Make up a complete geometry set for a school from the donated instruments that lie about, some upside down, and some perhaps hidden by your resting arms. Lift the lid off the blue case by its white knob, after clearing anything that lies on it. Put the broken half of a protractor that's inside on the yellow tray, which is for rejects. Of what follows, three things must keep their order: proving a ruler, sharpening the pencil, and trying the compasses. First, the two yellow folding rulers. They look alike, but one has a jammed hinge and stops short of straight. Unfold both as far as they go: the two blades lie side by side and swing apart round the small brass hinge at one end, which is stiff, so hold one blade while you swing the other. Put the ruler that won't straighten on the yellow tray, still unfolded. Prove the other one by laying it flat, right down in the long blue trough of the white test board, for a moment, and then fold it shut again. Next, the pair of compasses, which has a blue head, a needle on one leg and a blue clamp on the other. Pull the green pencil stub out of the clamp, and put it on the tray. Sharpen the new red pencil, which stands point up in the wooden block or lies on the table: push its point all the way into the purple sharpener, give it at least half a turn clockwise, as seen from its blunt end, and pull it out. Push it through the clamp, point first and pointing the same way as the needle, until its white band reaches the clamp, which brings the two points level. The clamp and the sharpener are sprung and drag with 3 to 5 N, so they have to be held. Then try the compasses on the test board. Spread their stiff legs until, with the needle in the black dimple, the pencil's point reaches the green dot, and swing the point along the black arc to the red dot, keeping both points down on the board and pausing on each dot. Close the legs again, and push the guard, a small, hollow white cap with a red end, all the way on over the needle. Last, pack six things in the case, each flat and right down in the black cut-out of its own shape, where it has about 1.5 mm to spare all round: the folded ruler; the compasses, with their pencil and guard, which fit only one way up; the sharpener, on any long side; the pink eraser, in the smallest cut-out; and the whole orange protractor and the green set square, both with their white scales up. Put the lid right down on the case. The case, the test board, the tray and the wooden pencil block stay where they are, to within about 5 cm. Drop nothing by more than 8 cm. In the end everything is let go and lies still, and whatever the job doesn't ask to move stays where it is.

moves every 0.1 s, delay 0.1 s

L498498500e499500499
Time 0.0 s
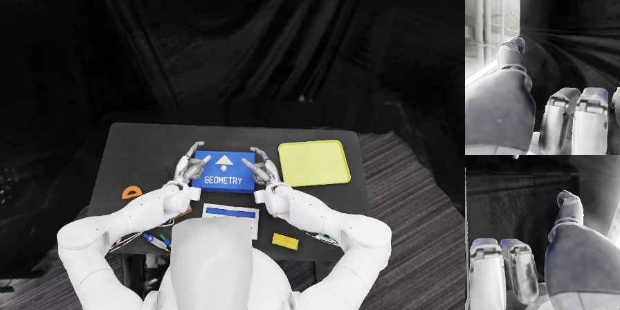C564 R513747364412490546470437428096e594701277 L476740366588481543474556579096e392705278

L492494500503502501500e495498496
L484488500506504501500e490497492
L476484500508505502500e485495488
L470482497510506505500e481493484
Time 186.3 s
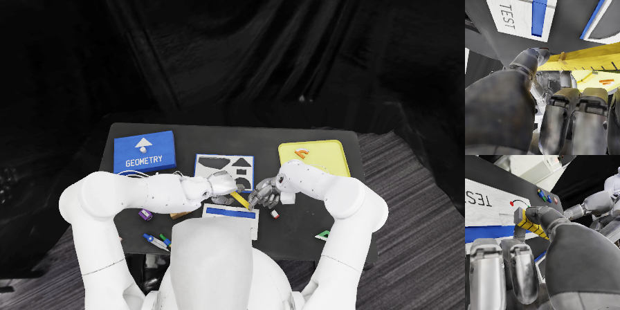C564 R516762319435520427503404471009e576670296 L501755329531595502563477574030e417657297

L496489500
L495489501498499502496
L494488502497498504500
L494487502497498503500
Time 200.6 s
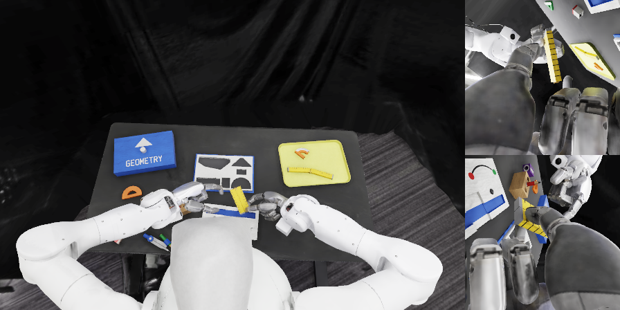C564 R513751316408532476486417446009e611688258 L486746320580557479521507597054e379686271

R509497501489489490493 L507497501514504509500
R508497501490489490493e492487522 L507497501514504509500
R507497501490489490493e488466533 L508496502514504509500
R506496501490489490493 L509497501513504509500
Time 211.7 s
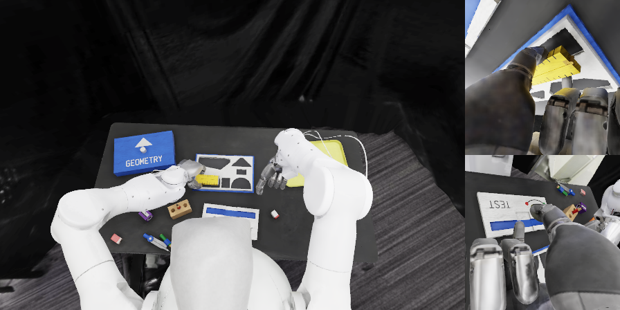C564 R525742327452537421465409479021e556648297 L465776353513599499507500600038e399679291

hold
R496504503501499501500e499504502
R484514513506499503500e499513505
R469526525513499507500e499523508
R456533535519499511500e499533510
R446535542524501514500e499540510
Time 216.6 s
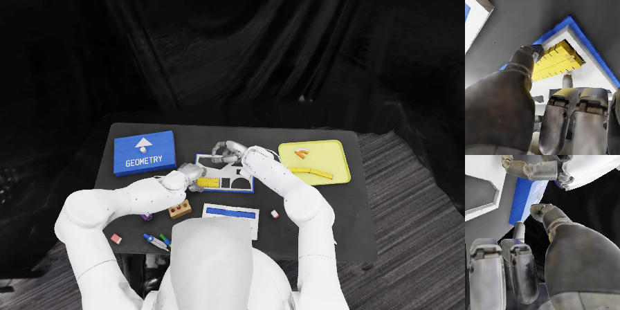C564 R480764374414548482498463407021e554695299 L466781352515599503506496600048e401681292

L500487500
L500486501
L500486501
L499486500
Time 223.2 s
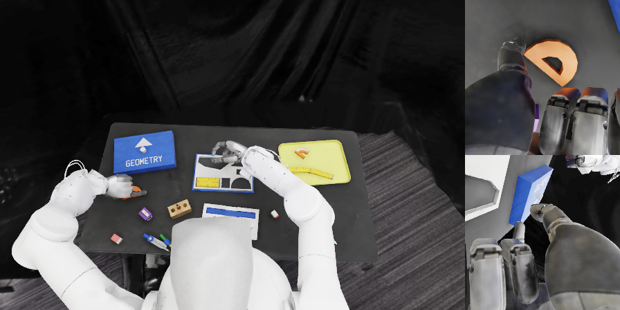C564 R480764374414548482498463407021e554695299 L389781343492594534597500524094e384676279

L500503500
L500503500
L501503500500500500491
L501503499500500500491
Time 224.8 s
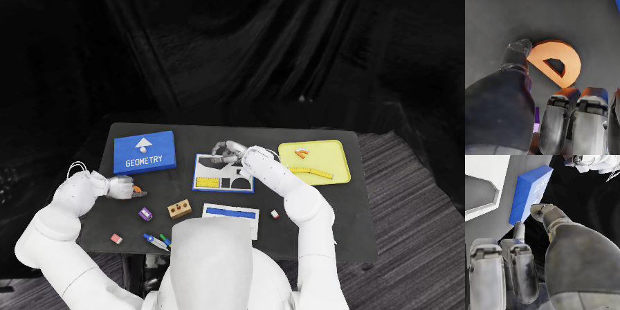C564 R480764374414548482498463407021e554695299 L389783343492594534597500524080e385677279

R495495490496498507540 L500494500
R495495489495498508521 L499493500
R495495491496498507506 L499493500
R496495492497499506500 L502491500500499499500
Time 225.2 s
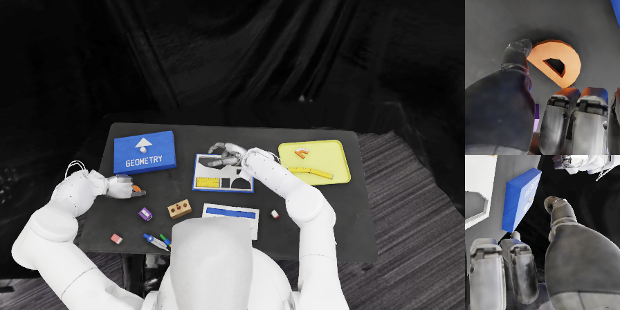C564 R478763370411538477505457410061e555696299 L389781343492594534597500524080e384675279

R496496492496499506500 L505489500500499497500
R496496492496498506500 L505488500500499496500
R496496492497498506500 L506487500500498496500
R496496493497498506500 L506487500500498497500
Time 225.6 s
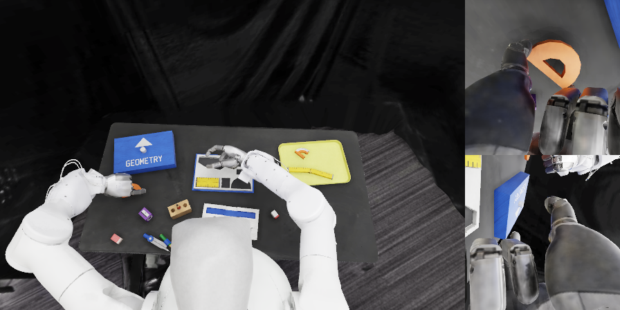C564 R476761366408529473511453412062e556697298 L391776343495594534597496526080e383673277

R498497496498499504500 L503492500
R497496494497499505500 L506496500500498496500
R495495491496498507500 L511496500500497493500
R495495490496498507500e504510495 L512495500500497492500
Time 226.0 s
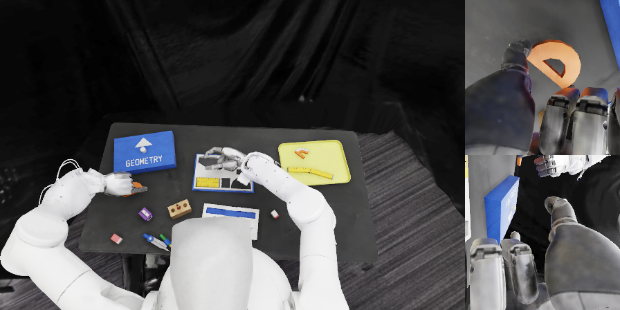C564 R475759363407520470517450415062e557699297 L394773343500594534595490529080e381671275

R495495490495498507500e504511495 L512495500500497492500
R498498494497499505500 L508498499499498495500
R497497495498499505500 L508498499499498495500
R495495492496498507500 L511496500500497493500
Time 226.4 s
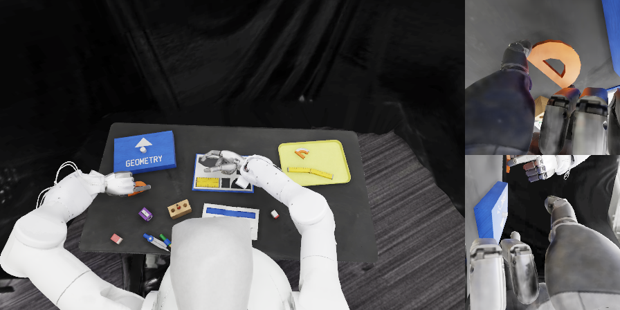C564 R473757359406510466524447419062e558702296 L399771343508594534593480532080e381672274

R495495490495498507500 L513495500500496492500
R495495490496498507500 L513495500500497492500
R497497494498499505500 L507497499500498496500
R497497494497499505500 L508498499500498496500
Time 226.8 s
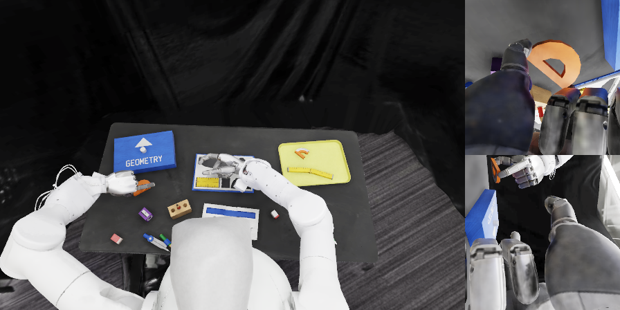C564 R471755355407498463531445423062e557704295 L404769343516592535588471537080e380673273

R495495491496498507500 L511496501500497493500e494507493
R495495490496498507500e501512493 L512495500500496492500e493508492
R495494491495498507500e501513493 L512496499500496492500
R498497495497499505500 L508497500500498495500
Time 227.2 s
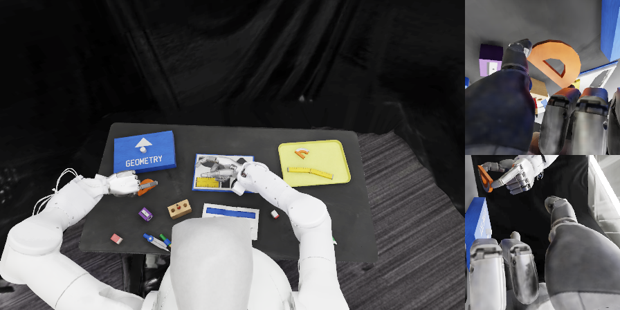C564 R469753352409487461539444427062e557707293 L409768343524590536583462541080e378674271

L508497500500498495500
L511496500500497493500
L512496500500496492500e495508492
L513495500500496492500e494510491
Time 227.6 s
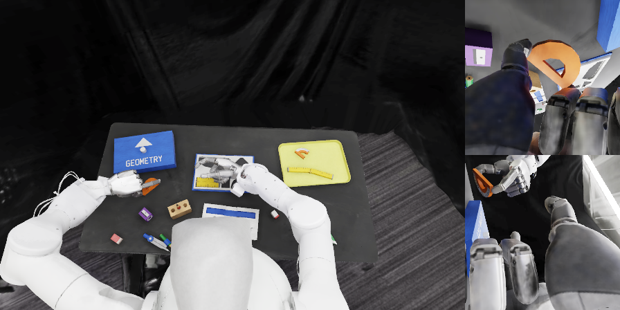C564 R469752351409484461541444428062e557709292 L413766344531587538577454544080e378676270

L507498499500498496500
Re502507496 L507497500500498495500
Re502507495 L511496500500497493500
L513496499500497492500
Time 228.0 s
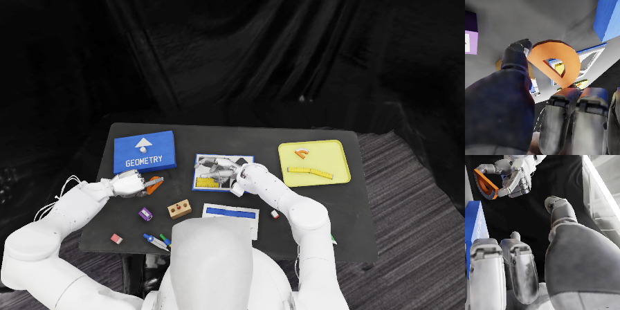C564 R469752351409484461541444428062e557710292 L417764344537584539571447547080e376678268

L513495500500496492500e496509493
L507498500500498496500
L506498500500498495500
L511495500500497493500
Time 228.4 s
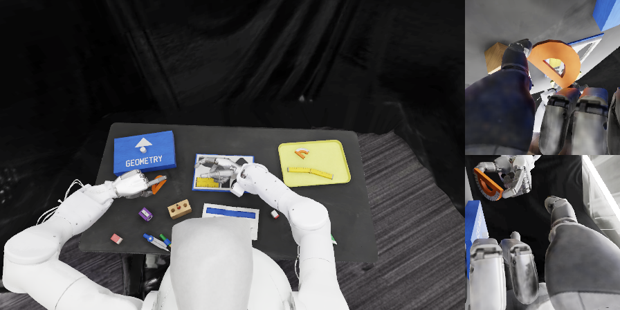C564 R469752351409483461541444428062e558710292 L422763344543580541563440549080e375681266

L513496499499497492500
Re501506496 L513495500500496492500
Re501506496 L508498499500498496500
L507497500500498495500
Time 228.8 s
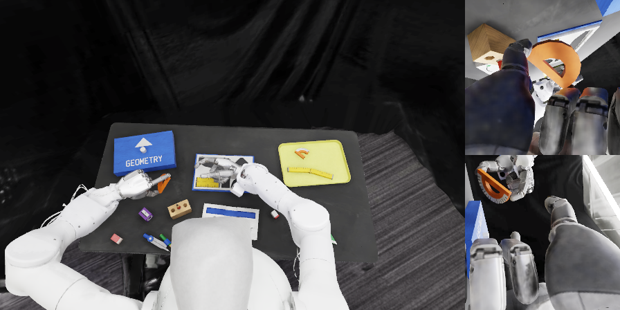C564 R469752351409484461541444428062e558712291 L427761344550575544554434552080e375684265

L511496500500497493500
L512497499499496492500
L512495500500496492500
L507497500500498495500
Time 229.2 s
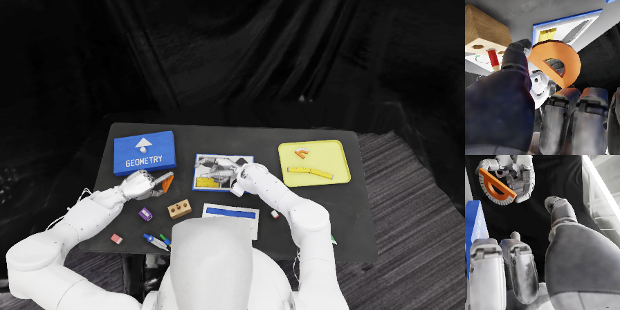C564 R469752351409483461541444428062e558712291 L432759344555569546544429554080e374687263

L508498500500498495500
L512496500500497493500
Re501505496 L512497499499496493500
Re501506496 L512496500500496492500
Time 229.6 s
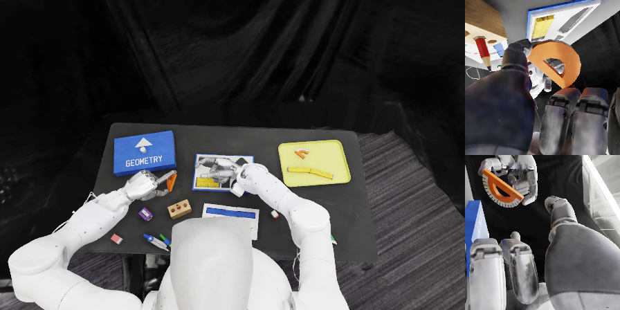C564 R469752351409484461541444428062e558712290 L436757345559564549535425556080e374691261

L508497500500498495500
L508499498499498496500
L511496500500497493500
L513496500500497492500
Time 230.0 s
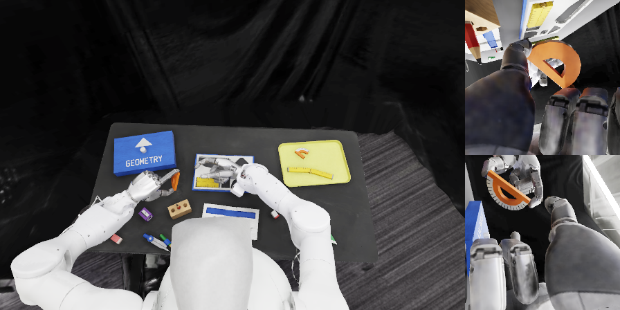C564 R469752351409483461541444428062e558713290 L441755345563558552526422557080e375695259

L513497499500497492500
L508498499500498495500
L507499499499498496500
L509496500500497494500
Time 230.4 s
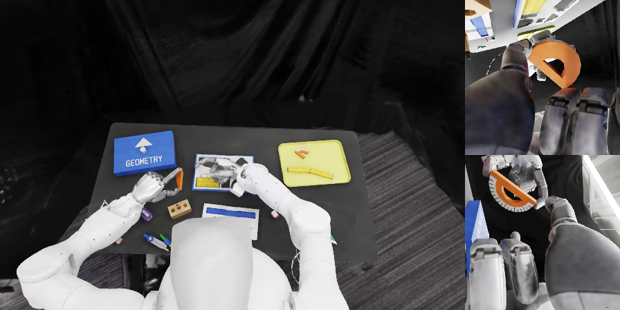C564 R469752351409483461541444428062e558714290 L445754345566552554516420558080e376701257

L509497500500497494500
L508498500500498495500
L508497500500498496500
Re500505497 L507498499500498496500
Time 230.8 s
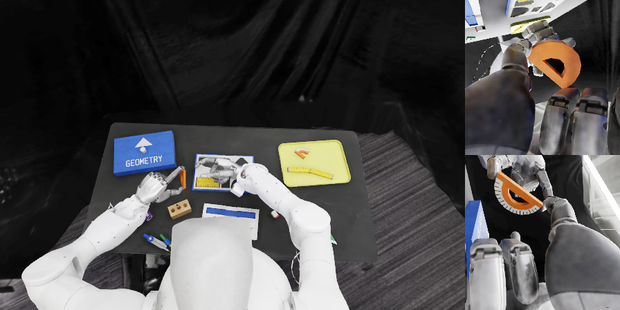C564 R469752351409484461541444428062e558714289 L449752345568546557507419558080e377706255

Re500505496 L505499499500499497500
L505499499500499497500
L505498500500498497500
L505499500499499497500
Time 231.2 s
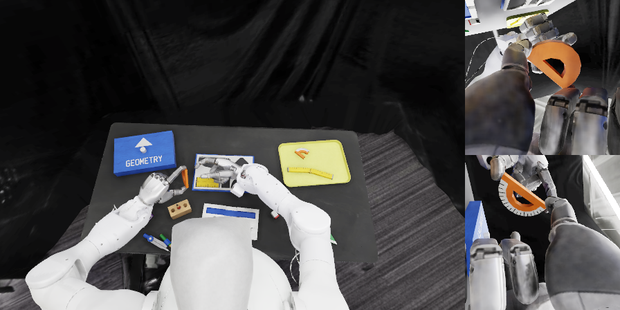C564 R469753351409484461541444428062e558715289 L451752345569543559502418557080e378709254

L505498500500499497500e504512493
L504499500e504514490
L504501498499499498500
L504499499
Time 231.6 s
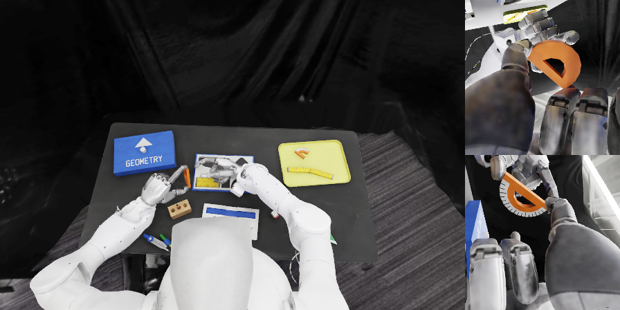C564 R469752351409483461541444428062e558715289 L453751345569540560498418558080e379713251

L503499500500499498500
L503499500e505512492
L503499500500499498500e506514490
L504500499500499497500
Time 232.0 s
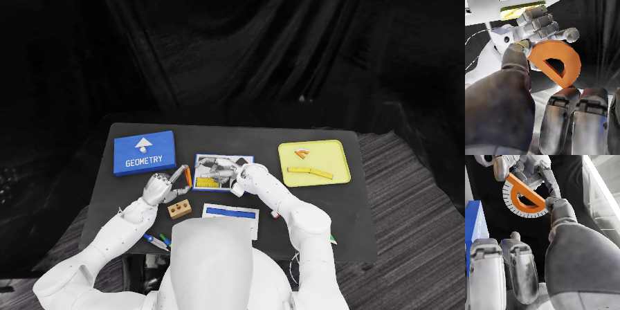C564 R469752351409483461541444428062e558715289 L454750345569538561495418557080e381715249

L503499500
L503499500500499498500
L503499500e507512491
L503499500500500498500e508514489
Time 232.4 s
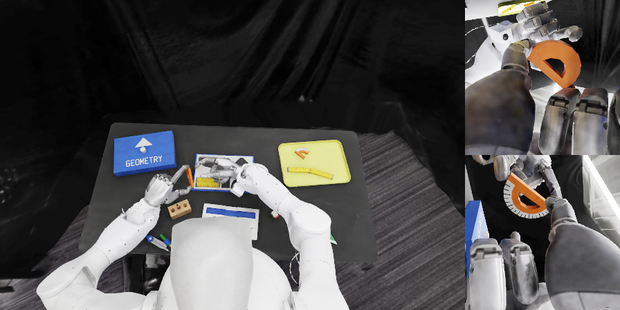C564 R469752351409484461541444428062e558715288 L455750346570536562491418557080e382718248

L503501499
Re500504497
Re500504497
hold
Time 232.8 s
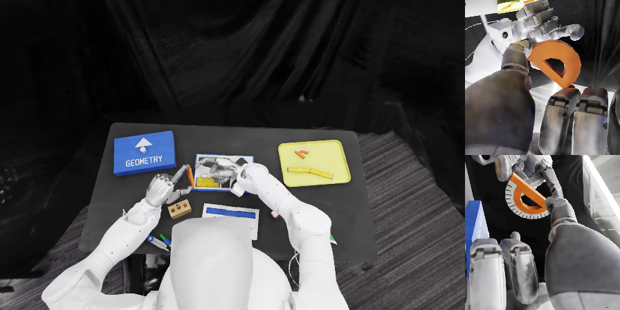C564 R469753351409484461541444428062e558716288 L456750345570535562490419557080e384721246

hold
hold
hold
hold
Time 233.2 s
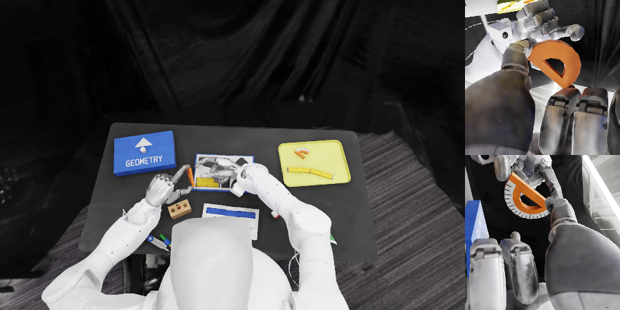C564 R469752351409483461541444428062e558716288 L456750345570535562490419557080e384721246

hold
R496500498500500500494
R494500497500500500494
R494500497
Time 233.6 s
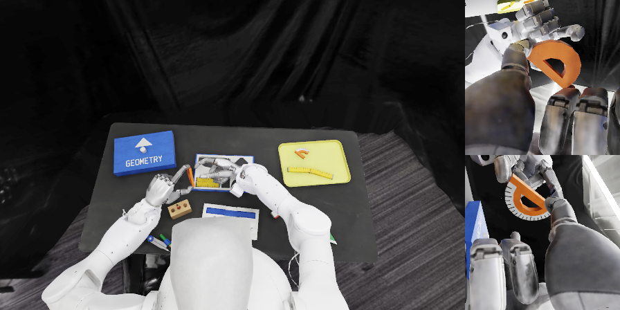C564 R468752350409483461541444428060e558716288 L456750345570535562490419557080e384721246

R494500497
R495499498
R497499499
R498500499
